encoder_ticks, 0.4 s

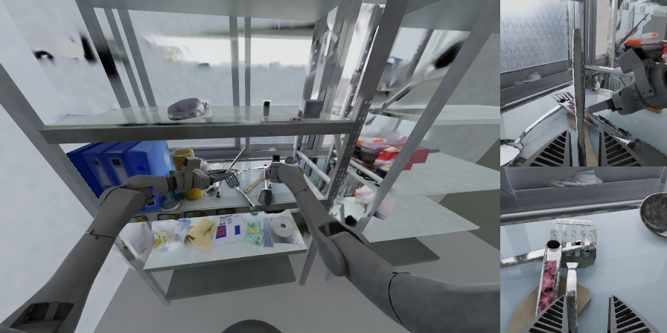R joints -15 -1 -18 -80 34 -51 -40, 825 -136 42, 83 -10 -55, -12 -99 0, 38. L joints 47 35 -8 -117 -29 40 -43, 630 131 167, 66 -71 -24, -73 -68 1, 26. Base. Camera 51 22 541, 87 -1 -50, 0 -100 1
1873,2039,1847,1140,2433,1466,1596,38,2583,2442,1959,716,1720,2505,1562,26,0,0,2048

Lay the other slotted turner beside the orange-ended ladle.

1883,2059,1835,1167,2426,1484,1588,40,2583,2442,1959,716,1720,2505,1562,0,0,0,2048
